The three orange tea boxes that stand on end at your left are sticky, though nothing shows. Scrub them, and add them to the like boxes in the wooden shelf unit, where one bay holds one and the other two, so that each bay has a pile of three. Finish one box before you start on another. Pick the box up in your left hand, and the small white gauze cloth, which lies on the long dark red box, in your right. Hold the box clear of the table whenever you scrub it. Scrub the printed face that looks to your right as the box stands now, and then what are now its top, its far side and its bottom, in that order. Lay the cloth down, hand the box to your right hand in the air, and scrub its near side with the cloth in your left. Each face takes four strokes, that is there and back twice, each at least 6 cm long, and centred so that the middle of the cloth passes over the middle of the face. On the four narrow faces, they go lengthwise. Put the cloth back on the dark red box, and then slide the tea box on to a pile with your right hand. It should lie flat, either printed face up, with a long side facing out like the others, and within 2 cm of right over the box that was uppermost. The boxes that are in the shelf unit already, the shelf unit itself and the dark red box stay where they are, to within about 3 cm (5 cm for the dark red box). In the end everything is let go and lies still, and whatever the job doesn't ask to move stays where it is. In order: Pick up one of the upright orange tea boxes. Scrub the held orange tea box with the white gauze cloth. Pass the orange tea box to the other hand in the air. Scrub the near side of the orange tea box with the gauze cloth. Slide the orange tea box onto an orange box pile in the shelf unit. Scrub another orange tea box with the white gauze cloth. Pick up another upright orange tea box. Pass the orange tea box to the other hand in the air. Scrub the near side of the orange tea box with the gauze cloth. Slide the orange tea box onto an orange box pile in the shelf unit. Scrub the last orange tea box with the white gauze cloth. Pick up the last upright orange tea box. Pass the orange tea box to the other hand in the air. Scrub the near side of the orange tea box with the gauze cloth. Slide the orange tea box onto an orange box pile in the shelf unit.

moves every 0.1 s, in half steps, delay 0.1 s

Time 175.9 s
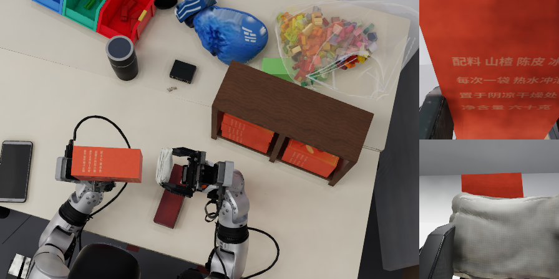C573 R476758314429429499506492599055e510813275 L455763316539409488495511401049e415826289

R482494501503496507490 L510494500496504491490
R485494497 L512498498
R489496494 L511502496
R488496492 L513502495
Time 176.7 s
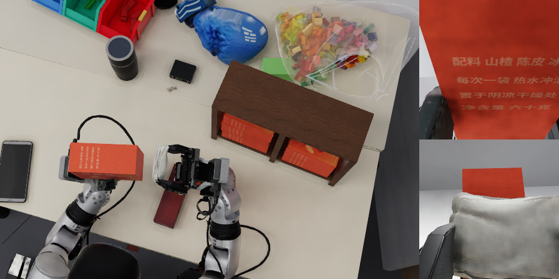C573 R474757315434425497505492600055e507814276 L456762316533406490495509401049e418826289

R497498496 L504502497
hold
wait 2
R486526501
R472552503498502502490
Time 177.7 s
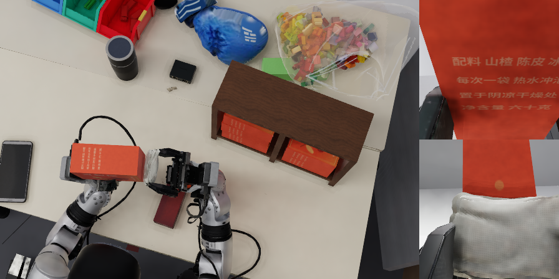C573 R469764315435424496505491599055e504817275 L457762316534406489494509401049e418826289

R489452496
R495454495
R498444490 L506502501
R498434490 L506502501
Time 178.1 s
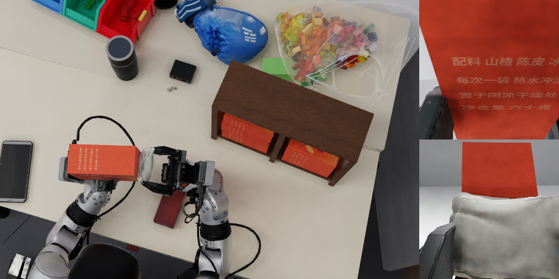C573 R468758315433425497507491599055e504815277 L456761316532406489496510401049e418826289

R498426488 L504502501
R498426488 L504502501
R498422490 L504502501
R498446492 L502502502
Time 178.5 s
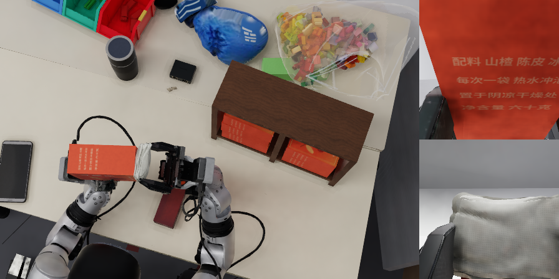C573 R468743313433425497507490599055e505810280 L456761316532406489495510401049e418826289

R500506500
R500558508
R497554507
R492562510 L496496499
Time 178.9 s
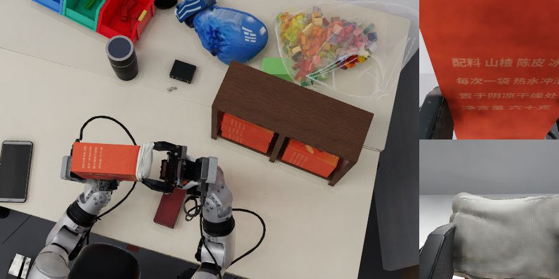C573 R469746313436424497506490599055e505811280 L457762316534407490493508401049e418826289

R492572510 L496496499
R492580514 L496496499
R491582514 L496496499
R490586512 L496496499
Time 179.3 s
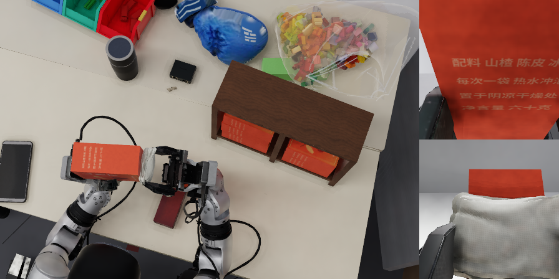C573 R469757314436424496506489599055e503816277 L457762316534407490494508401049e418826289

R492564510 L498496498
R493504503
R491454498497498494490
R493456497
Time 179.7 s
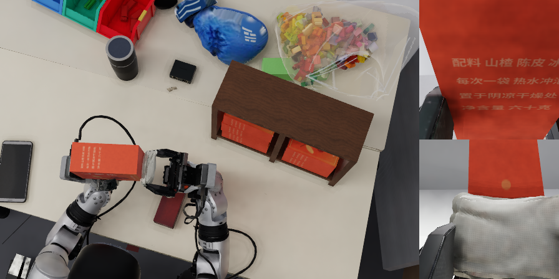C573 R468761315433426497506490599055e503817276 L456761316532406490496510401049e418826289

R498444492 L506506501
R498436492 L506506501
R498428490 L505506503
R500426490 L503504504
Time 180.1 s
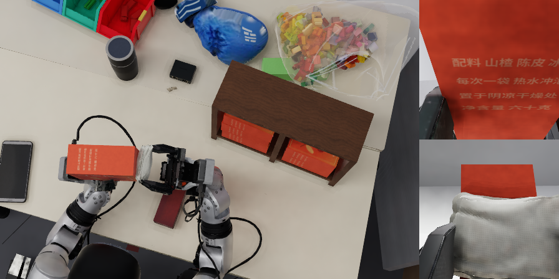C573 R468750314433426497506490599055e504812279 L456761316532406489496511401049e419826289

R500424490 L503504504
R500446492 L503504504
R500506500 L502502502
R499556506 L500502502
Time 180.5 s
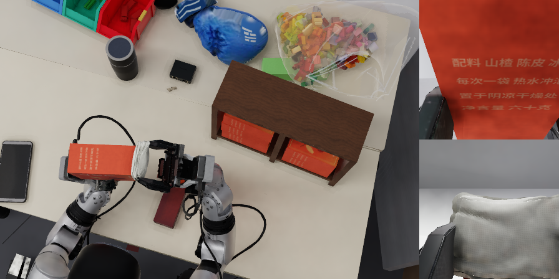C573 R468741313434425497507490599055e505808282 L456762317534406490495509401049e418826289

R497554507
R491560508 L495494497
R492572510 L495494497
R492580514 L495494497
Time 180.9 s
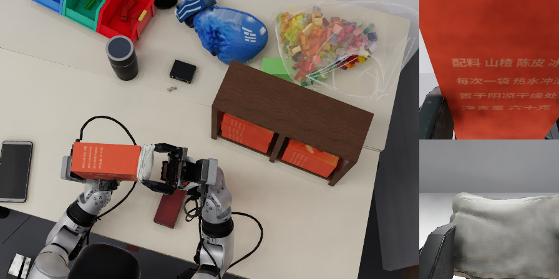C573 R469751313435424496506490599055e504813279 L457762317535407490494508401049e418826289

R491582514 L495496497
R492586514 L497496496
R492564512 L498498498
R509536506 L498498498
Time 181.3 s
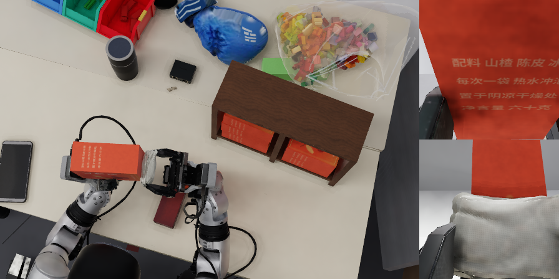C573 R469763314435424495506489599055e503818275 L457762317534407490494508401049e418826289

R525516503
R532518506491504485490 L489500506503496506490
R534518510487512476490 L480502512505494513490
R530524508483514467490 L472504516505492517490
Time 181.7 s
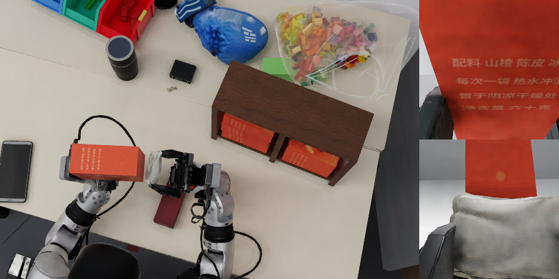C573 R473767315427431500508492599055e507817273 L456762316538408487496513401049e416826289

R524526508485514464490 L472506516501494518490
R520534506483514463490 L472508516501494516490
R518540507483514463490 L474508515501494518490
R516546507482514461490 L474508513501494516490
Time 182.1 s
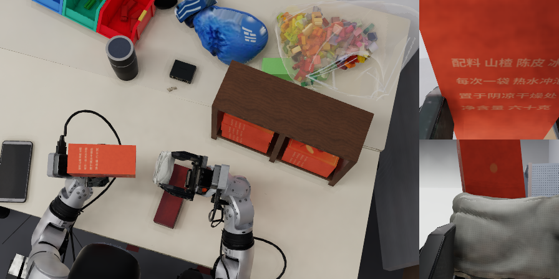C573 R476772316414450511514498599055e515814270 L452763318549414485498516401049e409823290

R516550507484514460490 L476510515500494518490
R513558506482512461490 L476512513499494516490
R511564504482512461490 L478512510500494518490
R509568502482510461490 L480514510497494517490
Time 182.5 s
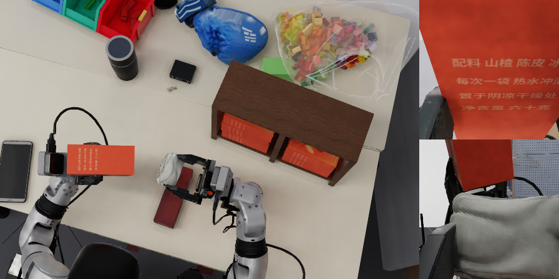C573 R478780317407471521521502598055e521811266 L450764318558420485499518402049e404821290

R509572502484510458490 L481514508498496519490
R509576502484510458490 L483514505500496518490
R507580503484510458490 L482514503500496518490
R506584501484508458490 L484514503500496518490
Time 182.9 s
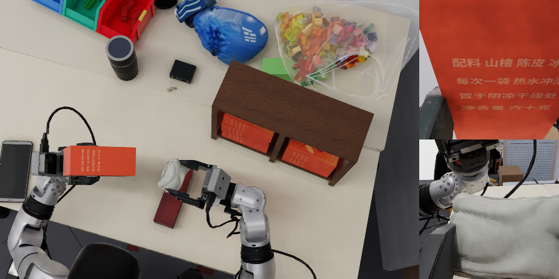C573 R478794317404501527527504596055e524809263 L448768319569429485499520402049e398819288

R506586501484508458490 L484514501500496518490
R507590503484508458490 L485514499499496516490
R507592503486506458490 L487516498497496517490
R507562503490506471490 L490508500498496511490
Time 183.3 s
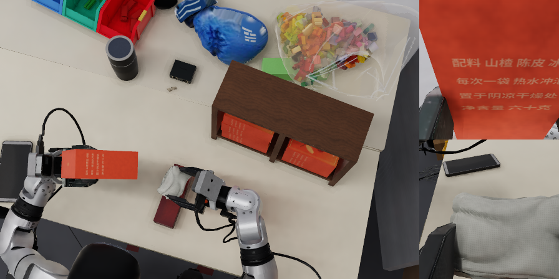C573 R478809317408527527530505595055e526807261 L447771318577437486498520402049e394817286

R507562503492504471490 L490508500498496513490
R507568503492504467490 L490512500499496515490
R507556505493504473490 L492512502498496513490
R505558505494504471490 L494512499498496513490
